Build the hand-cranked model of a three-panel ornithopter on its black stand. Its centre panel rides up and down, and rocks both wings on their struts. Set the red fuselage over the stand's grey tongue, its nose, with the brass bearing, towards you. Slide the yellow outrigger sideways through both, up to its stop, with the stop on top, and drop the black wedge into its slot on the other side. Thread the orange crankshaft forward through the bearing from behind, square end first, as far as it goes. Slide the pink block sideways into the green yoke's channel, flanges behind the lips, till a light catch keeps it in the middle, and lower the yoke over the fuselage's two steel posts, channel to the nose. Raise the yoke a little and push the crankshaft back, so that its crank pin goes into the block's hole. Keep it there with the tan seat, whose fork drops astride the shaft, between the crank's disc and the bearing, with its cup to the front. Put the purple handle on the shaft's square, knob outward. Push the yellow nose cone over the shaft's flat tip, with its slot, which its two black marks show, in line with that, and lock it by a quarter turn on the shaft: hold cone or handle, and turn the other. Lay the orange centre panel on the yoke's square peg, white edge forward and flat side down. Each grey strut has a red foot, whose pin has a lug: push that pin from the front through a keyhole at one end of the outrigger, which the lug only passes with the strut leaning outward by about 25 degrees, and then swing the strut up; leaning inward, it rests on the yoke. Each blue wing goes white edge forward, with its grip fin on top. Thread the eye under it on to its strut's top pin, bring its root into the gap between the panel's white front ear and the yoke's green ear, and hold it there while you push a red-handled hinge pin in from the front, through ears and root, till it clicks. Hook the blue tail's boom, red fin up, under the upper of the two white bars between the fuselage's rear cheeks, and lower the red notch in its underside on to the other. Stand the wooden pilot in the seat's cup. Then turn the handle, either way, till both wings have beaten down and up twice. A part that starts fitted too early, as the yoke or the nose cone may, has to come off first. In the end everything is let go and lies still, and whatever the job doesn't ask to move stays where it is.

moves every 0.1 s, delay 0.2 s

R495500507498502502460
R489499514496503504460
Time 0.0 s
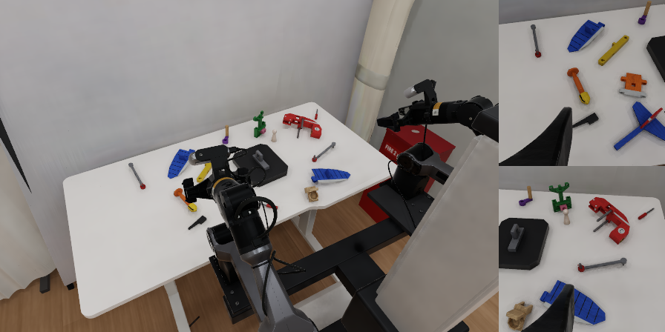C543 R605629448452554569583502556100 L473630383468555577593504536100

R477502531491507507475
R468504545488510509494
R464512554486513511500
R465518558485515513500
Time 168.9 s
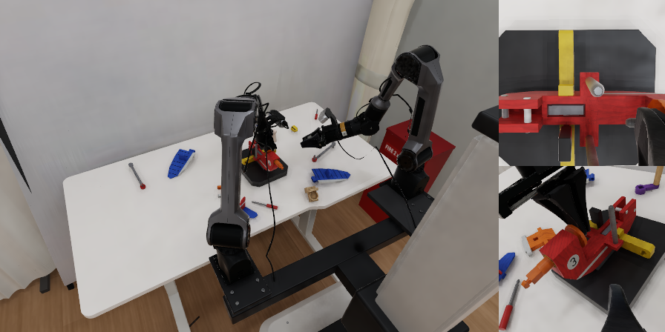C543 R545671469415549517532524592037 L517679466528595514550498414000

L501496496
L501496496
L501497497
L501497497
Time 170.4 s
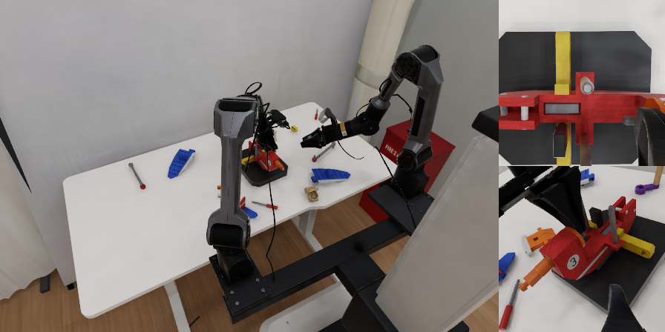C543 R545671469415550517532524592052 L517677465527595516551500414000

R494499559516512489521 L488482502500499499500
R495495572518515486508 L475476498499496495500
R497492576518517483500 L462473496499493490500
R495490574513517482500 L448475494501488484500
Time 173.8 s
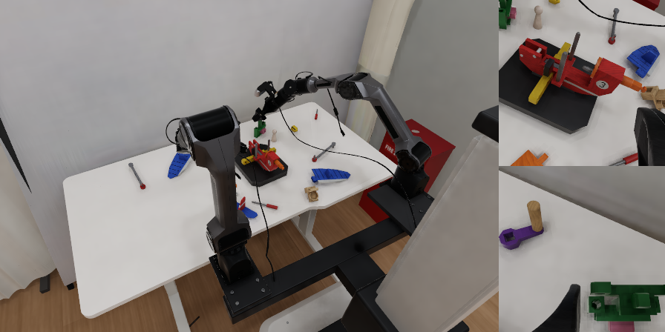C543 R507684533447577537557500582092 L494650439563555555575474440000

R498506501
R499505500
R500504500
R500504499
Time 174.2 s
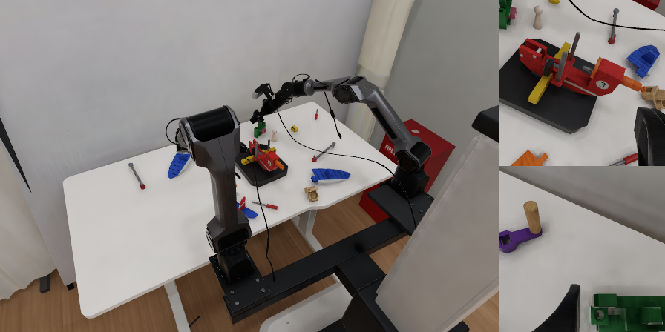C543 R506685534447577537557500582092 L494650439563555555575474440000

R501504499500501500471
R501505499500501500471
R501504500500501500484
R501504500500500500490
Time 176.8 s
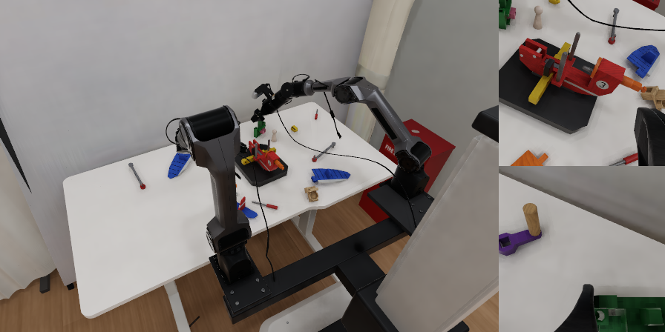C543 R505685534447576537558500582074 L494649439563555556576474440000

R498464490500499498490 L518467504506485491500
R493449476501498496490 L514475502504487492500
R486434465504499497490 L509485501502491494500
R482421459507500498490 L504497500499495496500
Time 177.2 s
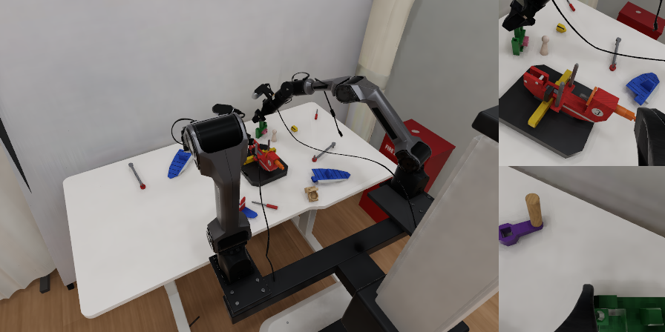C543 R507684531452581534556498583074 L498638441559545568581474447000

R483417457509501499490 L502502499498497498500
R490416459510504500490 L501504498
R496417462511506500490 L501504498
R501421464511509503490 L502504498
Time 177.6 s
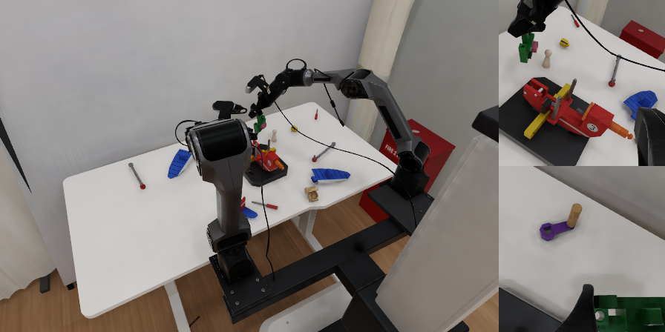C543 R502664516458581540553487584074 L499636442557542570582472450000

R504424464510511505490 L502504498
R506446458504516508490 L501504499
R506466451498520511490 L500502499
R508486445492523513490
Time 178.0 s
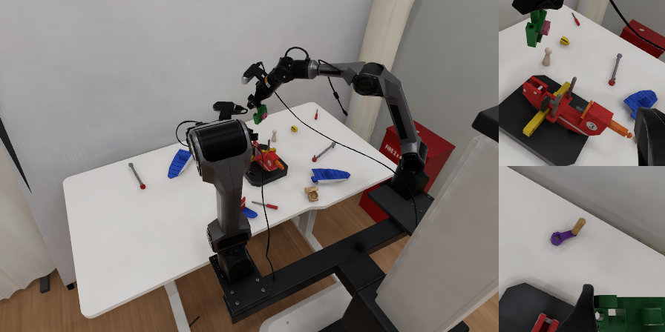C543 R502646504463577552560477576074 L499637441557543570582471451000

R510497442489525514490
R512500449490524515490
R512500456493523515490
R508495473496516512490
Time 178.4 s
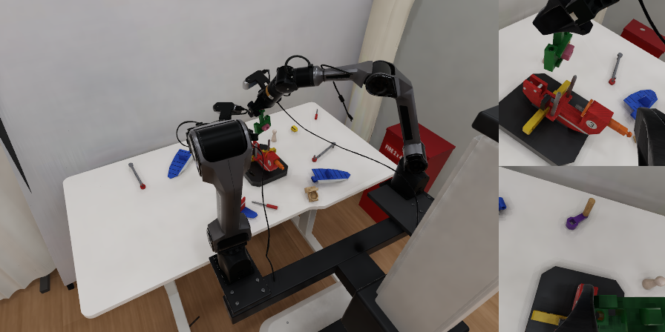C543 R506650484470580553579489561074 L499637441557543570582471451000

R504492486498511510490
R500486495499505508490
R497483497500503507490
R496483497500502506490
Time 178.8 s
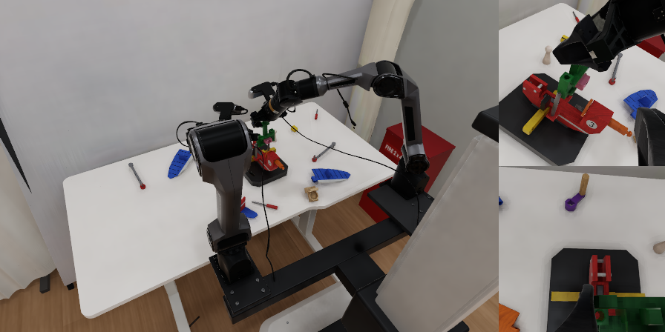C543 R509653478474579555587495549074 L499637441557543570582471451000

R496482497500501506490
R496482498500501506490
R496482498500501506490
R496484498500501506490
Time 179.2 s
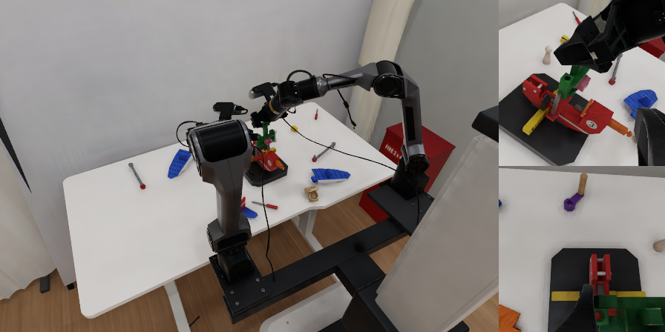C543 R509653478474579555587495549074 L499637441557543570582471451000

R496487499500500505490
R496491498500500503490
R495495498
R496497499
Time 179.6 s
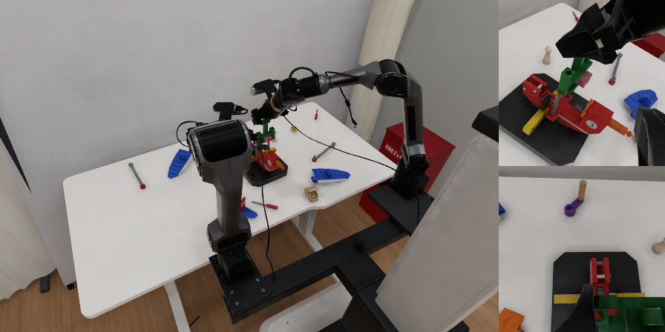C543 R510650478472578556588498547074 L499637441557543570582471451000

R496498499
hold
R503503503
R503503503
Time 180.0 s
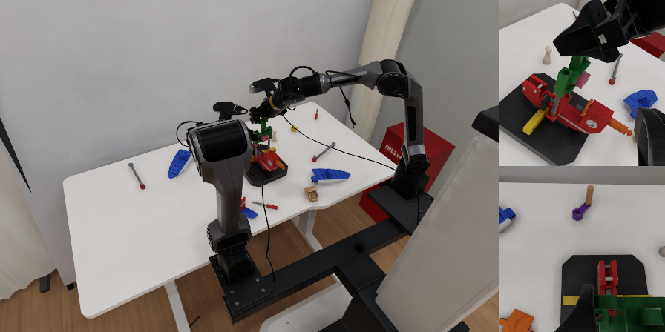C543 R507648477469577555587500548074 L499637441557543570582471451000

R503503503
R503503502
R503503501
R502503501
R502503501
R502502501
R502502501
R501502500
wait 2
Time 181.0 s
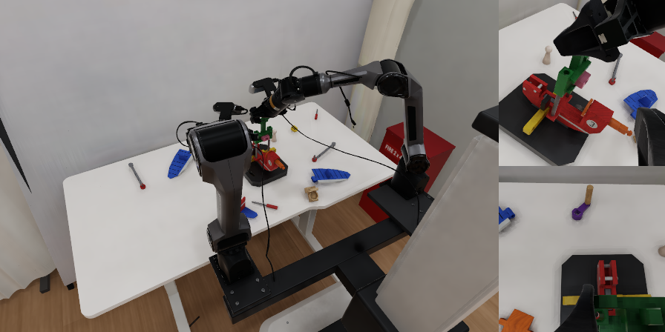C543 R508649477470578555588500548074 L499637441557543570582471451000

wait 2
R501500501501499500490
R501499501501498501490
hold
R500497501
R500497501
R500498501
R500499501
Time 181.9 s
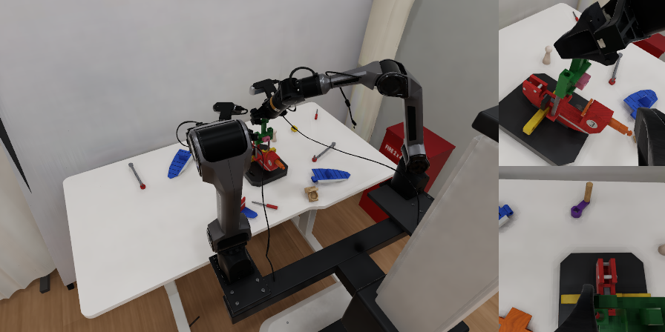C543 R508650477470578555587500549074 L499637441557543570582471451000

R500500501
R500501501
R500501500
R500502500
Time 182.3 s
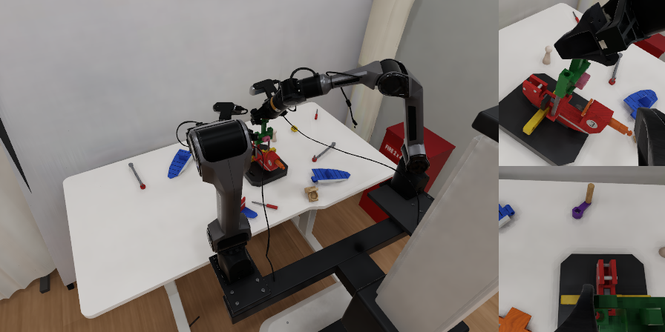C543 R508650477469577555587499550074 L499637441557543570582471451000

R500502500
R500503500
R500503500
R500506500
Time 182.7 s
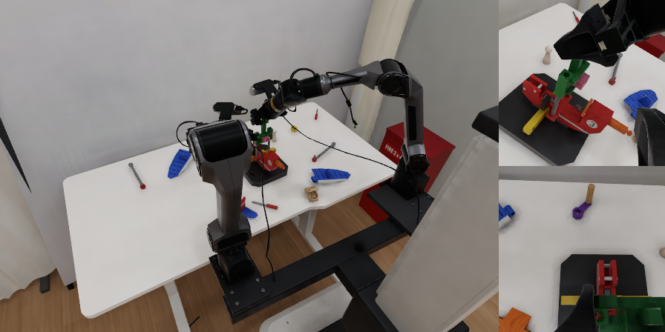C543 R508650477468577555587500550074 L499637441557543570582471451000

R500508500
R500510500
R500511500
R500509500
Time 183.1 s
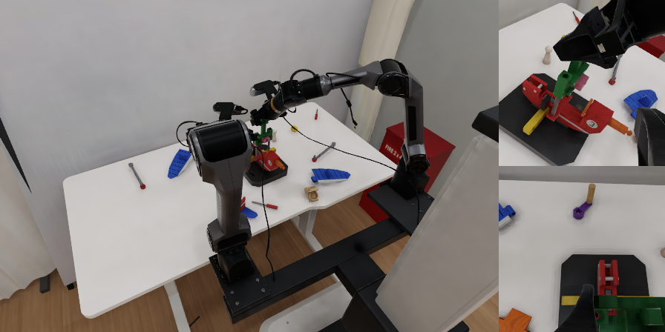C543 R508651477468577555587500550074 L499637441557543570582471451000

R500508500
R500506500
R500505500
R500505500
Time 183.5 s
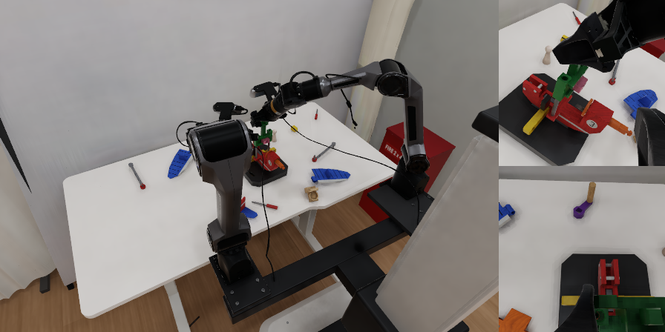C543 R508652477468577555587500550074 L499637441557543570582471451000

R500505500
R501505500
R501503500
hold
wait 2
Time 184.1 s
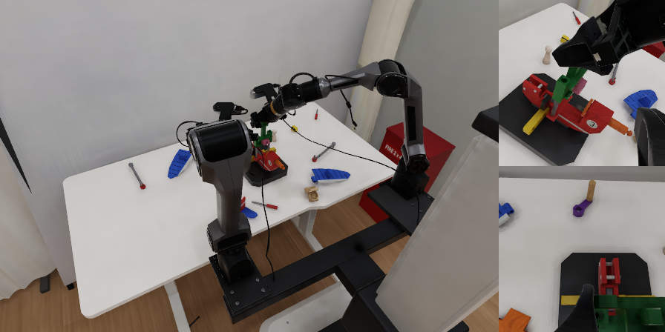C543 R508653477468577555587500550074 L499637441557543570582471451000

R500507500
R500513500
R500518500
R500520500
R500518500
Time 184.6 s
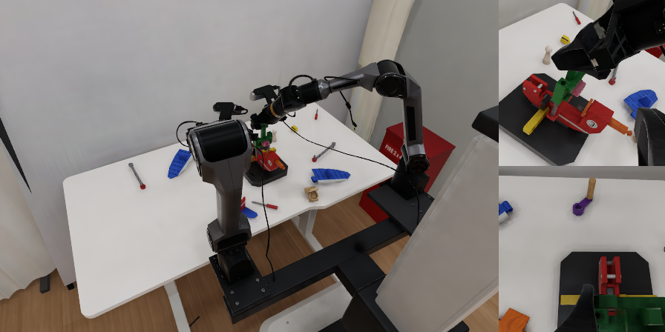C543 R508656477468577555587500550074 L499637441557543570582471451000

R500515500
R500513500
R500508500
R500507500
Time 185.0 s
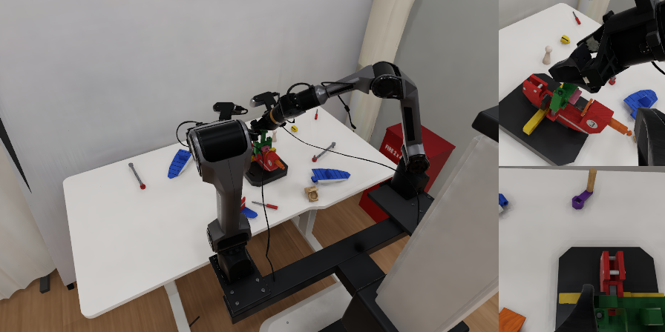C543 R508662477468577555587500550074 L499637441557543570582471451000

R500507500
R500508500
R500509500
R500507500
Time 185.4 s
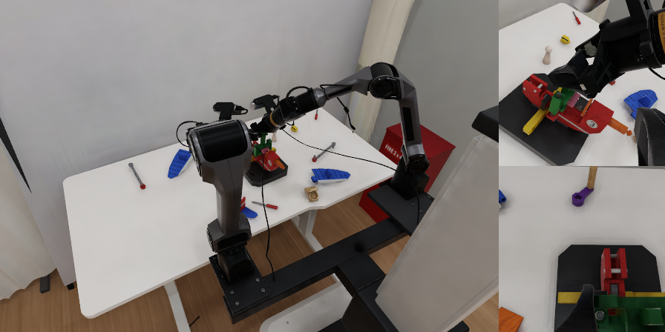C543 R508664477468577555587500550074 L499637441557543570582471451000

R501504500
hold
hold
hold
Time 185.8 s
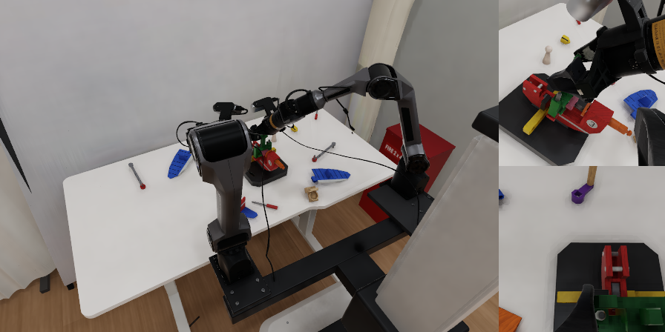C543 R508666477468577555587500550074 L499637441557543570582471451000

hold
L506506496498503501500
L513512492495506501500
L525524480489513503500
L534535471483518505500
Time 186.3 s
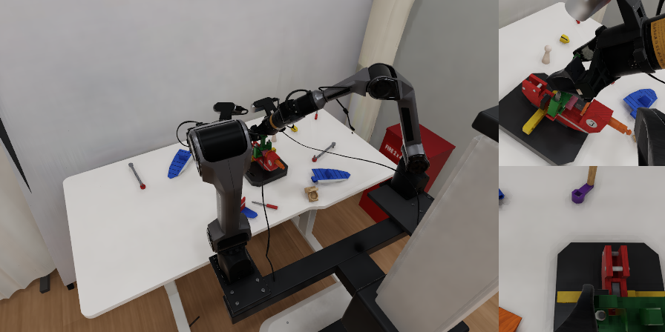C543 R508666477468577555587501550074 L501638440558545568581471449000

L537543461479521506500
L536547455477523508500
L530547451477523510500
L525545449478523511500
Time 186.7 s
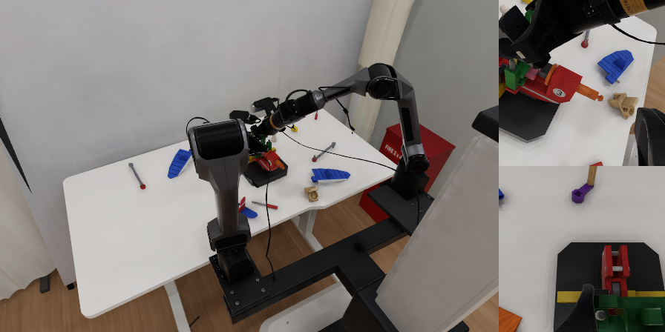C543 R508666477468577555587501550074 L512649429567560545571467438000

L518542447479523512500
L512540446479523514500
L505537446480522516500
L500536446481522517500
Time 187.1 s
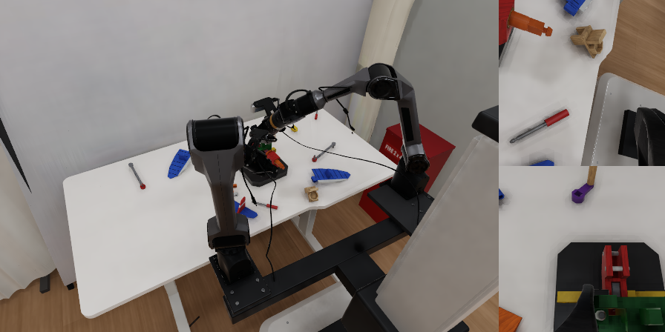C543 R508666477468577555587501550074 L519662413564576512559462429000

L492533449482522518500
L487531451483522519500
L481527461486519522500
L476525470489517524500
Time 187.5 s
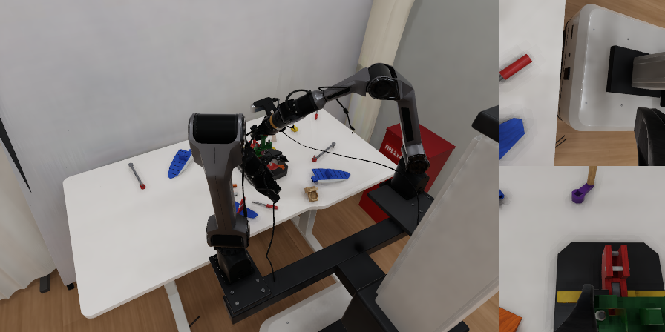C543 R508666477468577555587501550074 L518673397547587484548459422000

L473522491495509528500
L471520510501504530500
L475516531510499530500
L478513543516497528500
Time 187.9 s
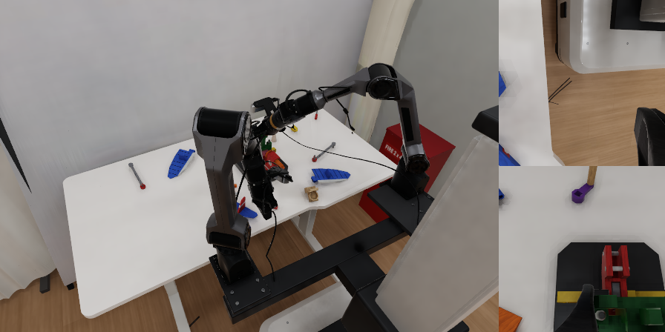C543 R508666477468577555587501550074 L510680390517594471547466418000

L487508552522496524500
L495504557525496521500
L508499562528497516500
L517496565531498511500
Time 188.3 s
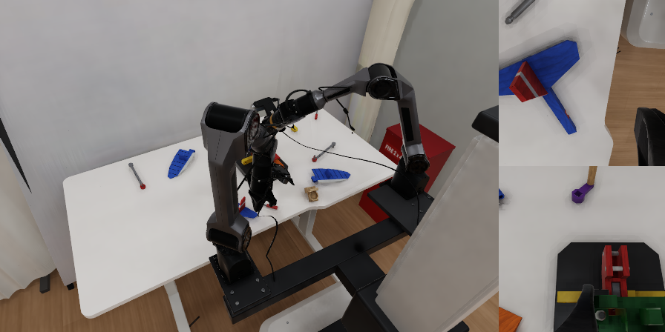C543 R508666477468577555587501550074 L504683404488599491555499416000

L531492565532499505500
L541489562533500500500
L552487555531502495500
L558486549528504491500
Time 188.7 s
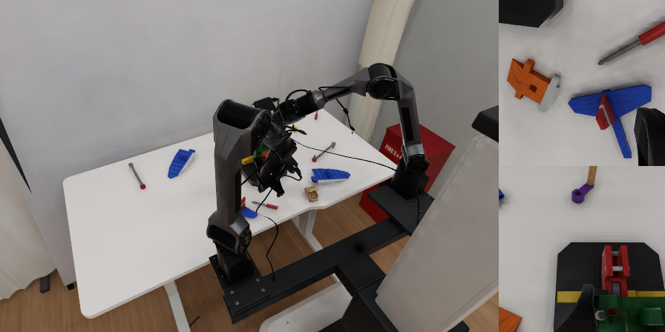C543 R508666477468577555587501550074 L511681424477594525554533423000

L549494539521504491500
L539501531515503492500
L523508520508502495500
L512510513503502497500
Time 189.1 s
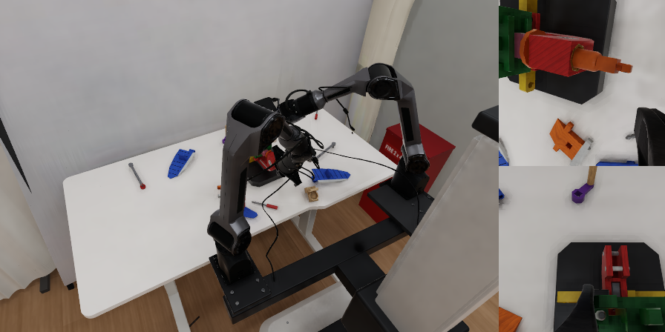C543 R508666477468577555587501550074 L526677438486585550555549432000

L507508507
L505505505
L504503505
L503503504
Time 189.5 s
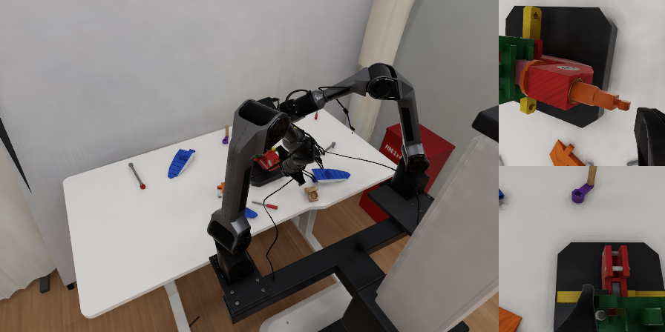C543 R508666477468577555587501550074 L529679440488584552555550433000

L503503504
L503503504
L502502503
L501501502
hold
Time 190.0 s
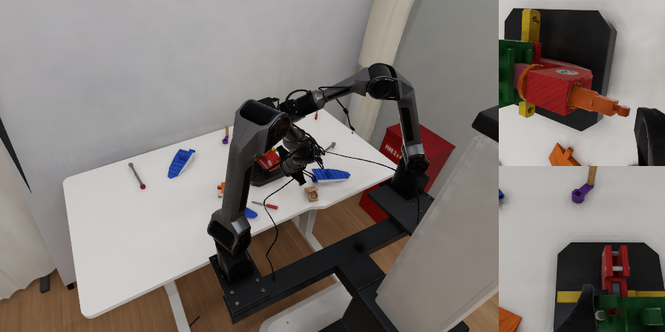C543 R508666477468577555587501550074 L529680441489584552555549433000

hold
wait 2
L499500502500500499500
L499500505500500498500
L498500507
